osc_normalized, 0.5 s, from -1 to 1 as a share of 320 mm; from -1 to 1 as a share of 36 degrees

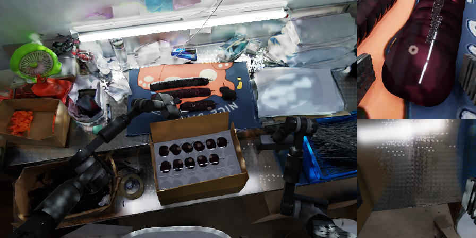R 476 -436 173, 0 0 -100, -1 -100 0, 80. L 734 -37 168, 29 -73 -62, -90 -43 7, 68. Camera 53 -19 1314, 47 0 -88, -2 -100 -2

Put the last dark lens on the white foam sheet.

[0.000, 0.000, 0.000, 0.000, 0.000, 0.000, -1.00, 0.003, -0.001, 0.000, -0.002, -0.003, 0.001, -0.24]
